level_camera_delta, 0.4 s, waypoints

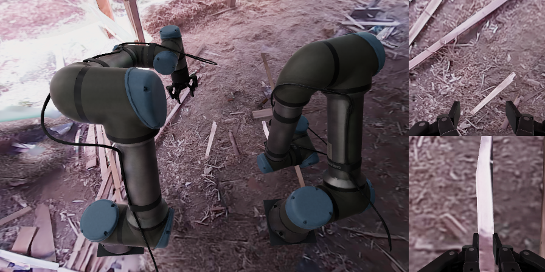R 323 1060 548, -4 98 21, 98 0 17, 21. L -100 858 696, 11 98 -17, 84 0 55, 67. Camera 1114, -1 87 50, 100 2 0

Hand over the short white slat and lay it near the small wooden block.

R500500501500500500541 L500500500500500500501
